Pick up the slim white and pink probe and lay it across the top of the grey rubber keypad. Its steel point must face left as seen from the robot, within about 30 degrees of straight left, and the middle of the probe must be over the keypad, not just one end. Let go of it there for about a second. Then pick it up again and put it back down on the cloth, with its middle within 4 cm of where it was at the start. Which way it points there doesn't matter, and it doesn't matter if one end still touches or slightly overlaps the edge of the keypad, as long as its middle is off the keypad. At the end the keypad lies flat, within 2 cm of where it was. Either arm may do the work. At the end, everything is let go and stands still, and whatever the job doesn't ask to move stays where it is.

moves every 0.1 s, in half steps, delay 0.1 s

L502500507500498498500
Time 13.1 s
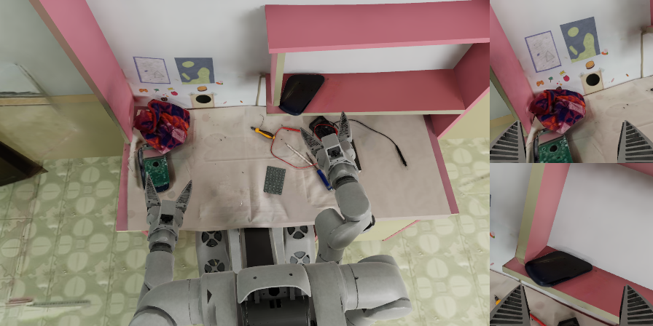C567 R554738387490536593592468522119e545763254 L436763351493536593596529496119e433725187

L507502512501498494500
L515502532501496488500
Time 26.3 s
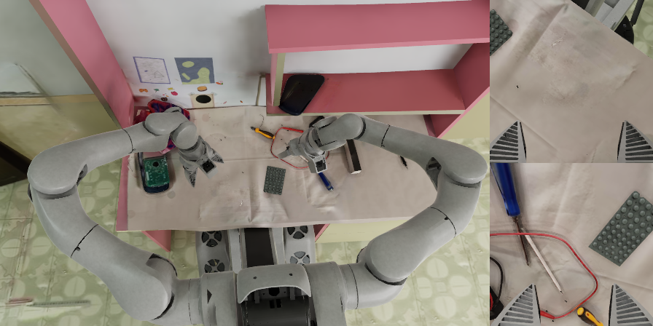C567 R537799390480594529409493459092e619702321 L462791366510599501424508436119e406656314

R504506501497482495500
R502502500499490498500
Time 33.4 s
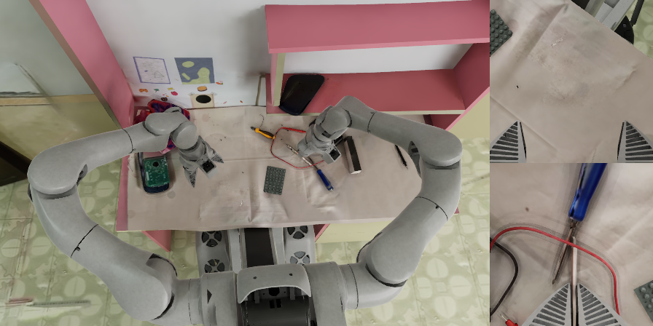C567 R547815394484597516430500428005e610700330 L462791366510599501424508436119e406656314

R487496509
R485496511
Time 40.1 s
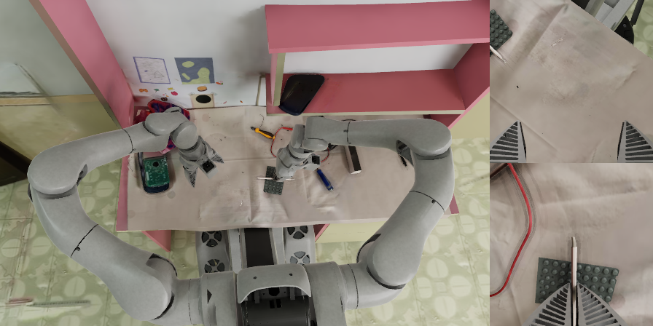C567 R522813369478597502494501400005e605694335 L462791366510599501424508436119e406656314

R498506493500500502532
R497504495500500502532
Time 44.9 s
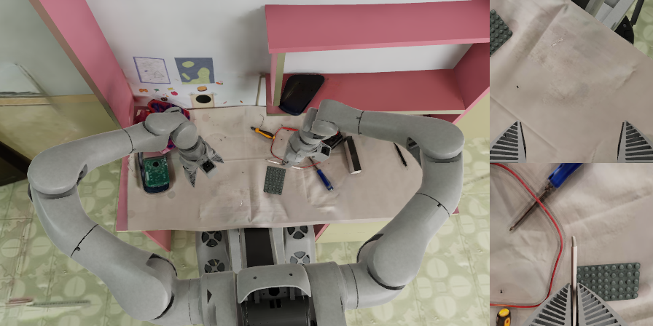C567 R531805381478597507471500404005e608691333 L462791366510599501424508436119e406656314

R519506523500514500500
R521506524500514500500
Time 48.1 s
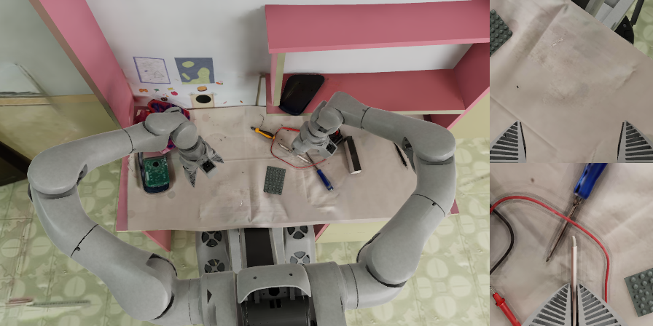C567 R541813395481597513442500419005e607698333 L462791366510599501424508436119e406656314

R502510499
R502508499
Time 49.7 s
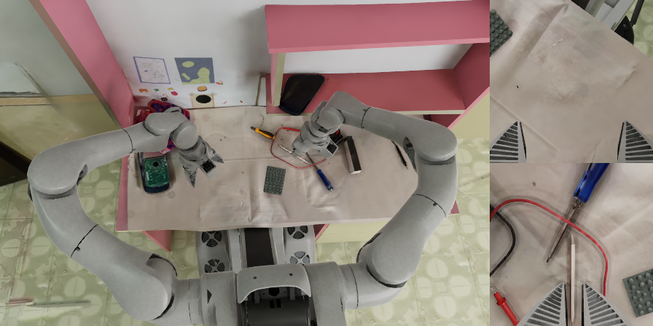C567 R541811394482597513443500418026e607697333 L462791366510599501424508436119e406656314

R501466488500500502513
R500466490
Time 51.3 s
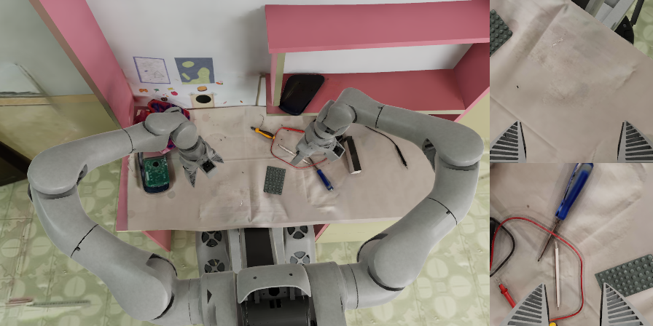C567 R543797385482597513443500418069e614689329 L462791366510599501424508436119e406656314

R498496501
hold
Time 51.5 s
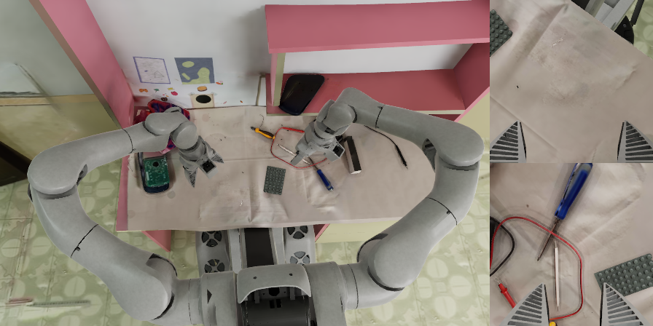C567 R542797385482597513443500418069e614689329 L462791366510599501424508436119e406656314

hold
hold
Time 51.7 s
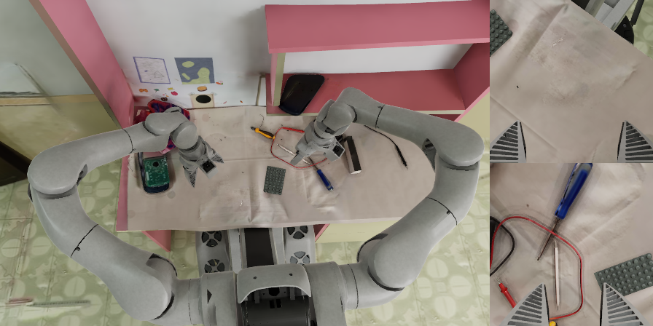C567 R542797385482597513442500418069e614689329 L462791366510599501424508436119e406656314

hold
hold
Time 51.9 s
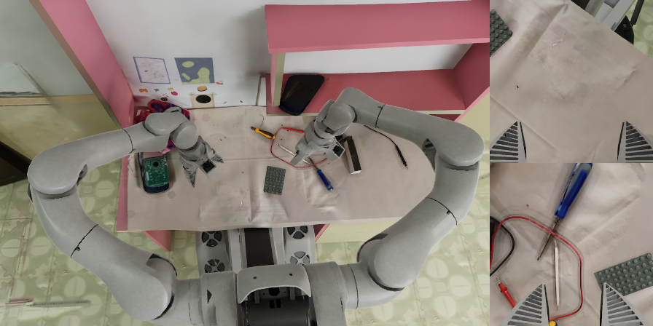C567 R542797385482597513442500418069e614689329 L462791366510599501424508436119e406656314

hold
hold
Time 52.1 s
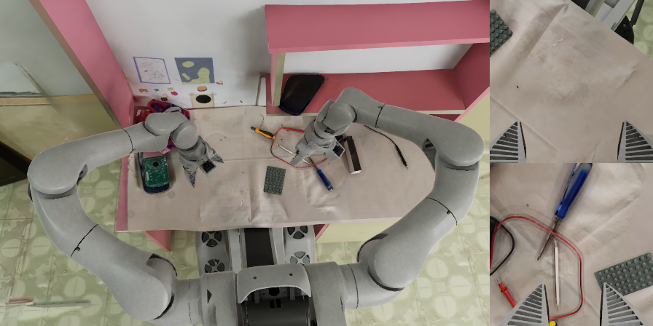C567 R542797385482597513442500418069e614689329 L462791366510599501424508436119e406656314

hold
hold
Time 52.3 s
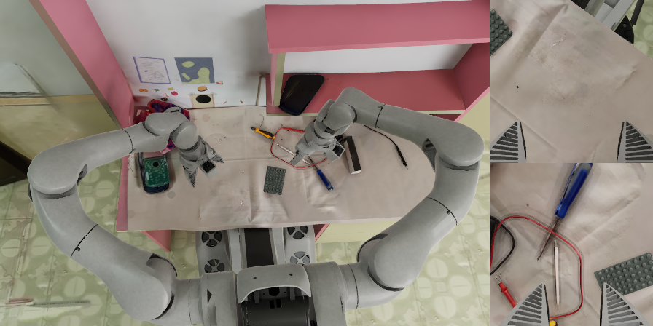C567 R542797385482597513442500418069e614689329 L462791366510599501424508436119e406656314

hold
hold
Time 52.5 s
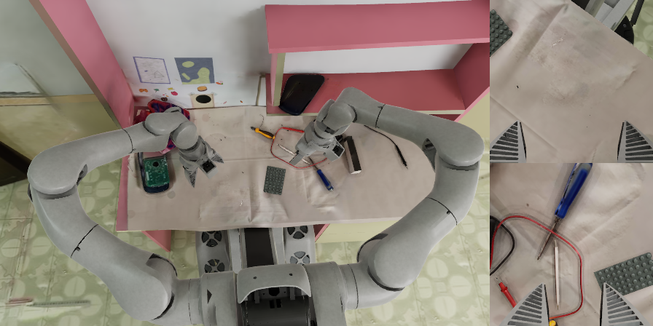C567 R542797385482597513442500418069e614689329 L462791366510599501424508436119e406656314

done
